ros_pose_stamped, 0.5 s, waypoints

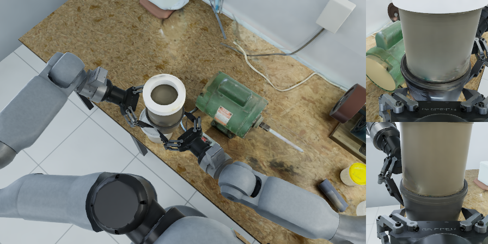R 256 353 208, 16 94 -29, 99 -16 0, 99. L 248 396 210, 40 -72 -57, -88 -48 -1, 97. Camera 26 109 1034, 28 23 -93, 64 -77 0
right_pose: {position: {x: 0.2559, y: 0.3531, z: 0.2078}, orientation: {x: -0.612, y: -0.519, z: -0.455, w: 0.386}}
right_gripper: {position: 0.0987}
left_pose: {position: {x: 0.2479, y: 0.3964, z: 0.2097}, orientation: {x: 0.762, y: -0.453, z: 0.401, w: 0.232}}
left_gripper: {position: 0.0968}

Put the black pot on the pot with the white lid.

right_pose: {position: {x: 0.2514, y: 0.3778, z: 0.2108}, orientation: {x: -0.609, y: -0.520, z: -0.457, w: 0.388}}
right_gripper: {position: 0.0599}
left_pose: {position: {x: 0.2434, y: 0.4140, z: 0.2126}, orientation: {x: 0.760, y: -0.450, z: 0.405, w: 0.236}}
left_gripper: {position: 0.0578}
